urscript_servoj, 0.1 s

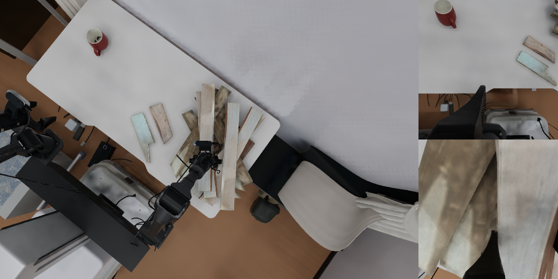R joints -2 122 -64 2 34 -36, 353 -306 97, 0 1 -100, 56 -83 0, 65. L joints -12 32 -45 3 72 -18, 145 283 399, 56 -12 -82, 2 -99 15, 95. Camera 356 -325 1443, 7 5 -100, 59 -81 0
servoj([-0.0292, 2.1372, -1.1084, 0.0286, 0.5927, -0.6233]) # right
rq_move(90) # right
servoj([-0.2128, 0.5583, -0.7902, 0.0533, 1.2503, -0.3104]) # left
rq_move(13) # left

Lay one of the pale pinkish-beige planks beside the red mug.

servoj([-0.0244, 2.0903, -1.1152, 0.0232, 0.6477, -0.6119]) # right
rq_move(194) # right
servoj([-0.3356, 0.8627, -0.9699, 0.0933, 1.2346, -0.5047]) # left
rq_move(14) # left
